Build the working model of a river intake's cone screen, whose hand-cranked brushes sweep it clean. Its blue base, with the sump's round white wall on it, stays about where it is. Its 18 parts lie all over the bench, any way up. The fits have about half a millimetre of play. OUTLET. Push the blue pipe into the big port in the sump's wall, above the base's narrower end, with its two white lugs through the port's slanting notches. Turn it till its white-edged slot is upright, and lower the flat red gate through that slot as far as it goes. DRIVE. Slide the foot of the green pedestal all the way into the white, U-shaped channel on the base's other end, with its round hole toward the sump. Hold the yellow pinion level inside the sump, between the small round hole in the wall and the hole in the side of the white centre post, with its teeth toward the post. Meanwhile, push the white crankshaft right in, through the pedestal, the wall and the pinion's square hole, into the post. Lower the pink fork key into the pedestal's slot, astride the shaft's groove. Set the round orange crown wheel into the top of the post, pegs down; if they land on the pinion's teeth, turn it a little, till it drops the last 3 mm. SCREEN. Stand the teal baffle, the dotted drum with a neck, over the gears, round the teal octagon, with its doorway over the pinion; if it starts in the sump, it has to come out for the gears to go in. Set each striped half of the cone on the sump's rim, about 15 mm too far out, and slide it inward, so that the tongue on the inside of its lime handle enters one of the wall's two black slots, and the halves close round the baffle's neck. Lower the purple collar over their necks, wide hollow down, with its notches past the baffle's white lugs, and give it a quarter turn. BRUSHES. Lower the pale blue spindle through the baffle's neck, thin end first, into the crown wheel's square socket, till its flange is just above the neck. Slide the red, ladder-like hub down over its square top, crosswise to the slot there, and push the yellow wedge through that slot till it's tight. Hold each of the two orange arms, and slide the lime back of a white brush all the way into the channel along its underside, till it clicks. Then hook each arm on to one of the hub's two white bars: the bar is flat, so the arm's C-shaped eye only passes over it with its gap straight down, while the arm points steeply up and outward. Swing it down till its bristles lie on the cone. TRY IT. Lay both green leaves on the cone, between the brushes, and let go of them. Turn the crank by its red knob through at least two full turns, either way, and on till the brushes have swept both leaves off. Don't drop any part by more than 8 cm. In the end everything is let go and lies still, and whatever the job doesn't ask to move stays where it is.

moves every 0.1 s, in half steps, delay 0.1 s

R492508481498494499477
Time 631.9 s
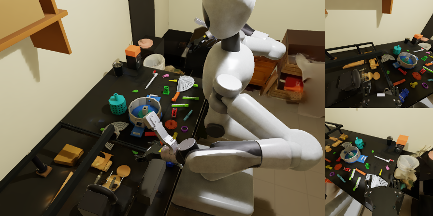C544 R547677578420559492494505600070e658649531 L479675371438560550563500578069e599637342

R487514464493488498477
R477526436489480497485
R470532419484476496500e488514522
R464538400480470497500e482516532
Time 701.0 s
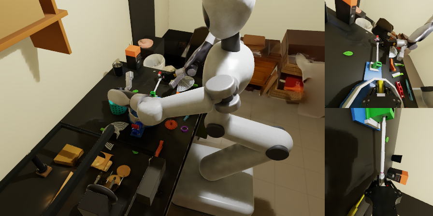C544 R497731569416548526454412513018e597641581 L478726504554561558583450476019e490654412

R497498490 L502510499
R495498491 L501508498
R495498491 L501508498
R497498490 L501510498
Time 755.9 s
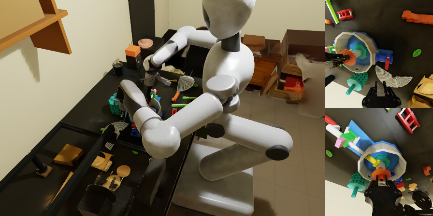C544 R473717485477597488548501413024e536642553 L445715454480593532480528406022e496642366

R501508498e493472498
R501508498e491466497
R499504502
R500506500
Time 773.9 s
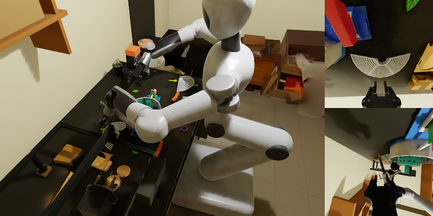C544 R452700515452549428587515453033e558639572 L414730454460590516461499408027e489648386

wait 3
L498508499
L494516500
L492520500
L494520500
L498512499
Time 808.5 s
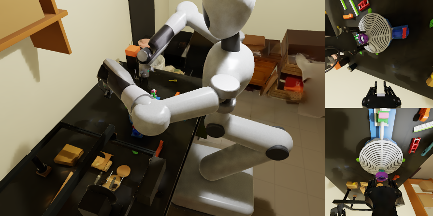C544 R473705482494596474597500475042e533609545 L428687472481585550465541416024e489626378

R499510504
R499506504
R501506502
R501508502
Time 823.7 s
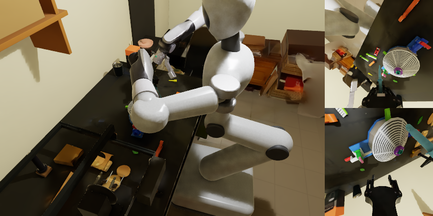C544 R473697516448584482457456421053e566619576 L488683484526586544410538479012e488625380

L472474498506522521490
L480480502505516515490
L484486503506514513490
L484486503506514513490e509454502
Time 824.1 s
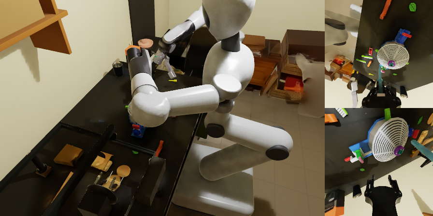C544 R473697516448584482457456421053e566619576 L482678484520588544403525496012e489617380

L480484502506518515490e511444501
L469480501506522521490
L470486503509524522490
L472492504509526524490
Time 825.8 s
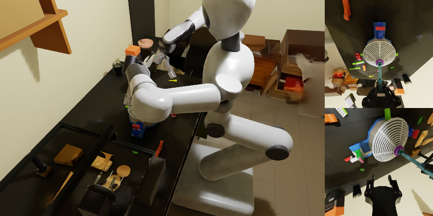C544 R473697516448584482457456421053e566619576 L473685484513585550403500524012e490614379

L499518498
L500518500
L500520500
L500520500
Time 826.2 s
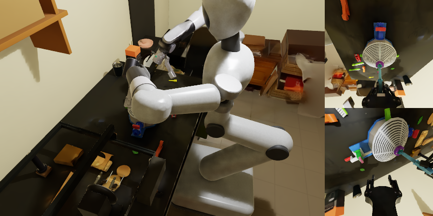C544 R473697516448584482457456421053e566619576 L473688484513585550403500524012e489615379

L500520500
L500518500
L500518500
L500520500
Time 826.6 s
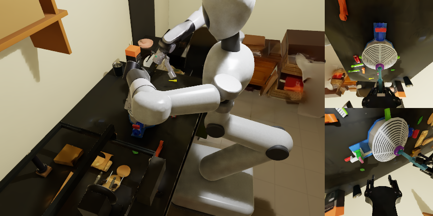C544 R473697516448584482457456421053e566619576 L473692484513585550403500524012e489617379

L500520500
L500520500
L500518500
L500512500
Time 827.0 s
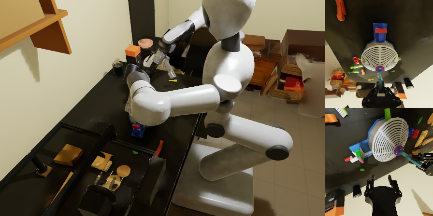C544 R473697516448584482457456421053e566619576 L473696484513585550403500524012e489619379

L500510500
L500512500
L500514500
L500512500
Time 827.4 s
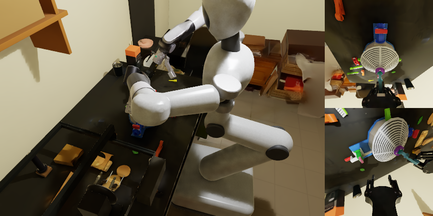C544 R473697516448584482457456421053e566619576 L473698484513585550403500524012e489620379

L500512500
L500512500
L500510500
L500508500
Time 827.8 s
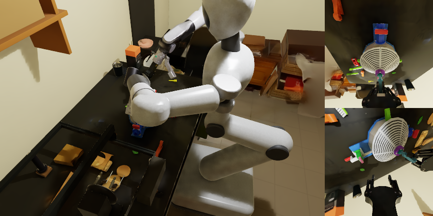C544 R473697516448584482457456421053e566619576 L473700484513585550403500524012e488620380

L500508500
L500510500
L500510500
L500508500
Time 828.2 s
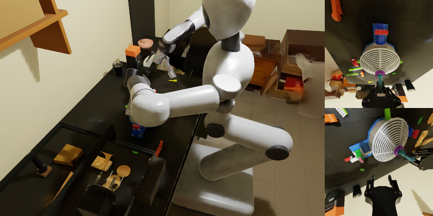C544 R473697516448584482457456421053e566619576 L473701484513585550403500524012e488621380

L500506500
L500506500
L500508500
L500508500
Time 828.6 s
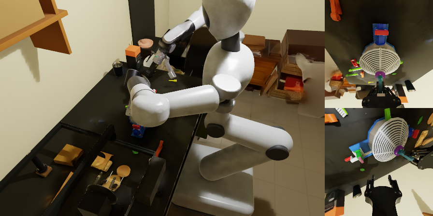C544 R473697516448584482457456421053e566619576 L473702484513585550403500524012e488622380

L500508500
L500510500
L500508500
L500506500
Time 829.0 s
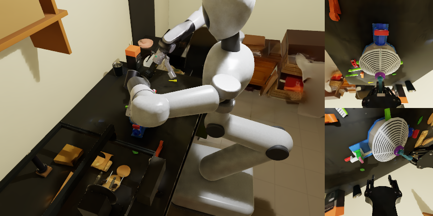C544 R473697516448584482457456421053e566619576 L473703484513585551403500524012e488622380

L499506498
L499506498
L499506498
L499506498
L499506498
L499506498
L499506498
L500502500500500500514
L500498500500500500510
L500498500500500500508
hold
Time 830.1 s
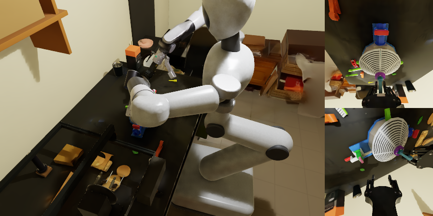C544 R473697516448584482457456421053e566619576 L473703484513585551403500524021e488622380

hold
hold
R500484500 L497482490500500500519
R500466500 L494466481500500500519
R498446501 L490450472501500502512
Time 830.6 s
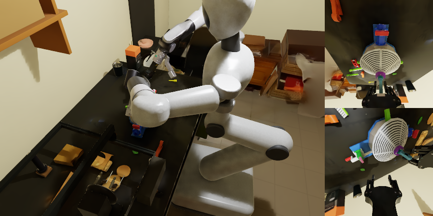C544 R474696516449584482457456421053e567618576 L473701483513585550403501525033e489621379

R498436501 L490440467
R496444499 L503446476503498503500
R496458499 L517458489506498505500
R498478501e502506501 L543480504505498503500
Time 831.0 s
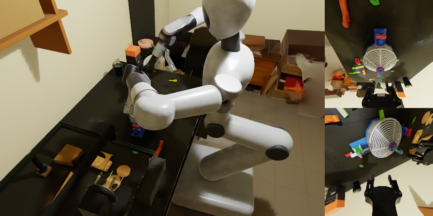C544 R474685516449584481457456421053e569616576 L473691478512585551403499524039e491617373

R498490501e501510502 L554496513505496503500
L572522518502496499500
L582544517499494496500
L594562516493492492500e488554516
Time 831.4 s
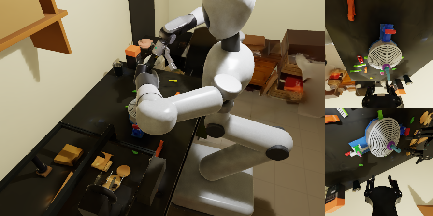C544 R473684515448584481457456421053e569616577 L484692480507584553402496520039e492619371

L599570517491492490500e485564527
L599576518489492491500
L595578518488494493500
L589584519484498496500
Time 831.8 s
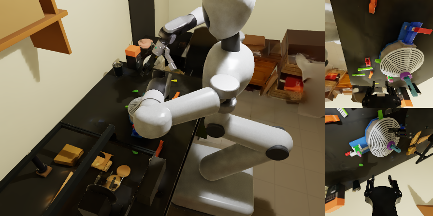C544 R473683516448584481457456421053e569616577 L501707484506588548401500513039e489630377

L585588521479500498500
L570584519475504501500
L556576519474506504500
L536556514480504504500e496504587
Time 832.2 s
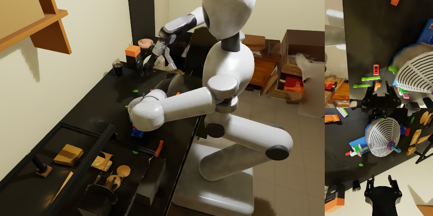C544 R473683516448584481457456421053e569616577 L514723487504594534401500512039e486640393

L529538512487504504500e497488568
L507518504493502504500
L505506503
hold
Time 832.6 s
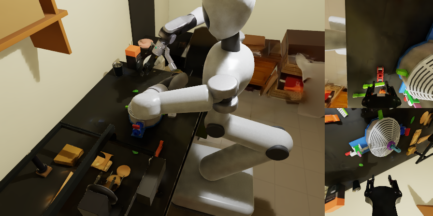C544 R473683516448584481457456421053e569616577 L519730489503597526401499515039e486641405

hold
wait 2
L501508502
L501514502
L499518502
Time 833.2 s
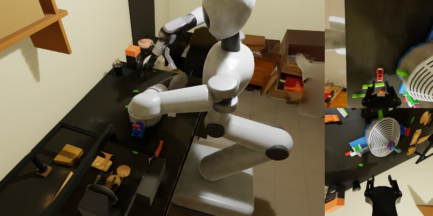C544 R473683516448584481457456421053e569616577 L519731489503597526401499514039e486641406

L499520504e498488515
L501520504e499486519
L499518502
L501518502
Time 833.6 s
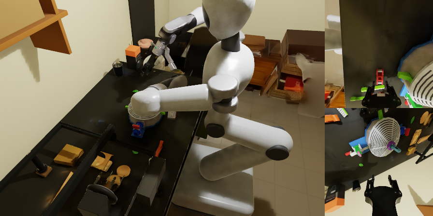C544 R473683516448584481457456421053e569616577 L518735490503597526401499514039e486640408

L501518504
L502520506
L502520506
L503518503
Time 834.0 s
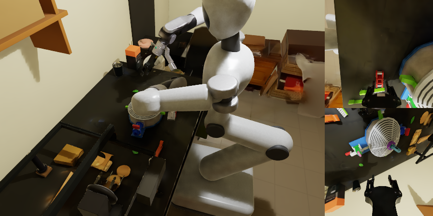C544 R473683516448584481457456421053e569616577 L518738491503597526401499514039e487642410

L503518503
L503512503
L502506501
hold
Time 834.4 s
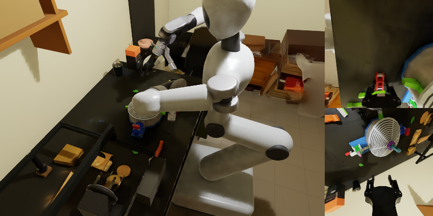C544 R473683516448584481457456421053e569616577 L519741492503597526401499514039e487643411

hold
L502500499500500500460
L502500499500500500460
L500500500500500500473
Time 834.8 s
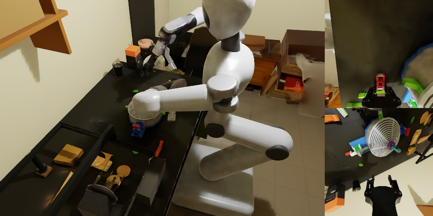C544 R473683516448584481457456421053e569616577 L519741492503597526401499514027e487643411

L500500500500500500474
L500500500500500500474
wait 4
L500482500
L500462500
L496434501
L492418500
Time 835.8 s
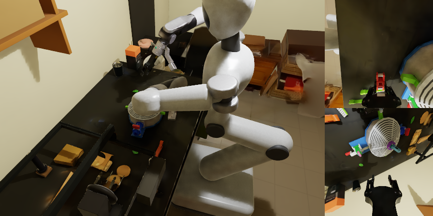C544 R473683516448584481457456421053e569616577 L519736492503597525401500514027e487641410

L473414502502502501490
L456418499
L432416497501502502490e496414474
L420414497500504500490e501404475
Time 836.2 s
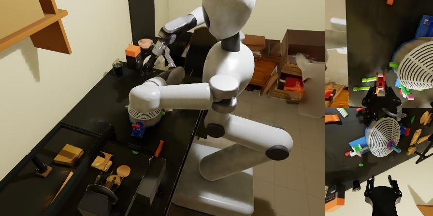C544 R473683516448584481457456421053e569616577 L514720491505597526401501516027e485630405

L407416496501504504490
L413424495
L422426496501502504490
L426428497e518420490
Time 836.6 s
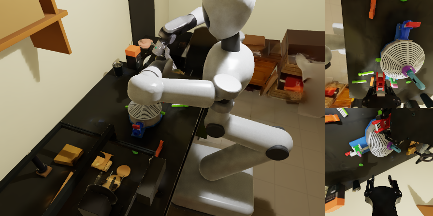C544 R473683516448584481457456421053e569616577 L499704490506597525402501520027e486615401

L426428497501502502490e522416496
L421426494
L430434496501502504490
L439440497501504504490
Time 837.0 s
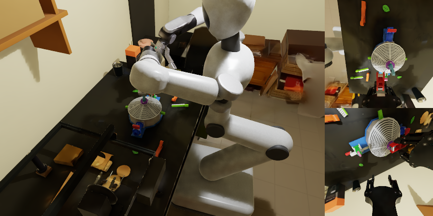C544 R473683516448584481457456421053e569616577 L487692489507597525403501522027e489603399

L447460497
L451476498
L470512498e501496512
L483538499500500500490e495510512
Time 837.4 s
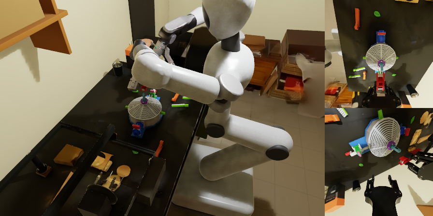C544 R473683516448584481457456421053e569616577 L475684488506597525403499524027e491598400

L498542499
L498538501
L500520500
L499506498
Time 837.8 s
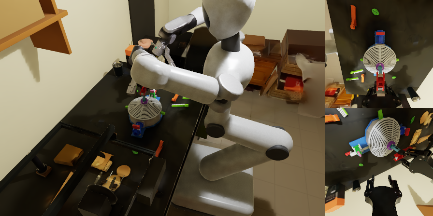C544 R473683516448584481457456421053e569616577 L474691488507597525403500524027e490600401

hold
hold
L496500499501504502490
L495502497501508502490
L496502495500508500490
